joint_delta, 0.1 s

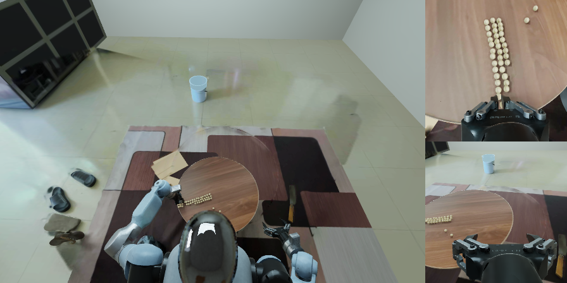R joints -111 78 72 135 18 -33 -39, 291 -331 248, 77 22 -60, 26 -97 -3, 104. L joints 38 -52 1 -81 21 26 69, 448 219 14, 8 -33 -94, -97 -24 0, 10. Camera -43 -9 1356, 62 3 -78, 6 -100 1

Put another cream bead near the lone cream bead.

L500507497483498511509490
